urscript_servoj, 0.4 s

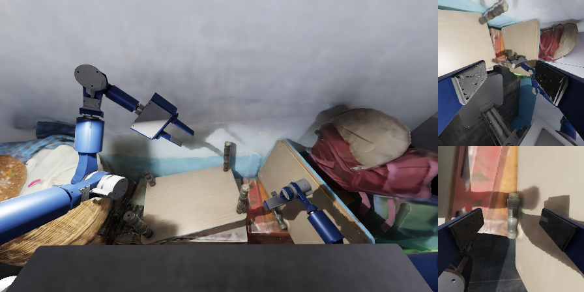R joints -84 78 71 -85 -1 76 2, 479 -320 44, 26 -16 -95, 27 -93 23, 86. L joints -140 -96 101 -91 -54 114 -49, 550 134 500, 1 -70 -71, 2 -71 70, 69. Torso joints 384. Base. Camera 118 -2 889, 70 0 -71, 0 -100 -1
servoj([-1.4618, 1.3666, 1.2420, -1.4811, -0.0136, 1.3242, 0.0338]) # right
rq_move(1) # right
servoj([-2.4370, -1.6728, 1.7619, -1.5849, -0.9433, 1.9934, -0.8473]) # left
rq_move(51) # left
set_torso([0.384])
set_base([0.000, 0.000, 0.0000])

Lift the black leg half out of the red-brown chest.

servoj([-1.4619, 1.3985, 1.2427, -1.2953, -0.0542, 1.1566, 0.0461]) # right
rq_move(0) # right
set_base([0.000, 0.000, 0.0006])
